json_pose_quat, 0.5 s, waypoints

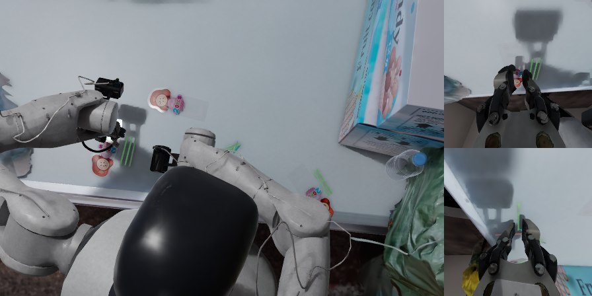R 283 83 25, 0 1 -100, 97 26 0, 14. L 257 333 53, 0 0 -100, 22 -98 0, 13. Camera 111 -56 1737, 14 6 -99, 41 -91 0
{"right": {"position": [0.283, 0.083, 0.025], "rotation": [0.001, -0.607, -0.794, -0.003], "gripper": 0.014}, "left": {"position": [0.257, 0.333, 0.053], "rotation": [0.000, -0.994, -0.109, 0.001], "gripper": 0.013}}

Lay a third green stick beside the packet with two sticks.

{"right": {"position": [0.283, 0.083, 0.012], "rotation": [-0.002, -0.612, -0.791, -0.001]}, "left": {"rotation": [0.001, -0.994, -0.109, 0.002], "gripper": 0.014}}
